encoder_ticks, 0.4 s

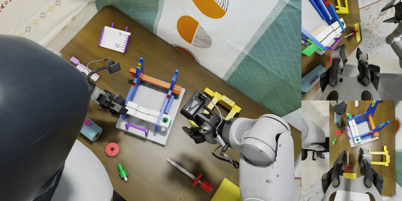R joints -42 -29 56 -107 10 -47 80, 360 -172 275, -5 69 -72, 99 -7 -14, 39. L joints 16 -27 11 -121 -35 -1 -14, 305 33 205, 16 -86 -48, -24 -51 83, 27. Camera 113 -203 1105, 28 19 -94, 55 -83 0
1567,1718,2688,829,2157,1516,2960,39,2229,1746,2179,668,1646,2035,1884,27

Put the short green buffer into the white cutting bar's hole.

1595,1742,2650,831,2153,1514,2937,39,2263,1722,2157,650,1486,2127,1990,28
